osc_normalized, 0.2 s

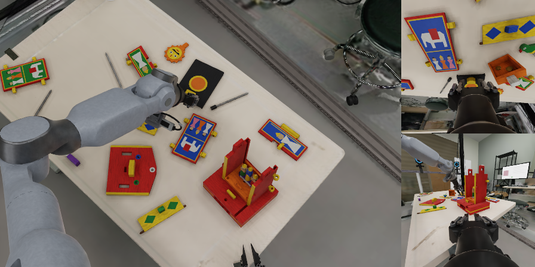R 378 114 43, 55 81 -21, 83 -56 -1, 20. L 572 561 20, 49 17 -85, -32 95 0, 47. Camera 106 -6 1335, 28 31 -91, 74 -67 0

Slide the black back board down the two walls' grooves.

[0.000, 0.000, 0.000, 0.000, 0.000, 0.000, 0.58, 0.002, 0.003, 0.003, 0.000, 0.000, 0.000, 0.62]
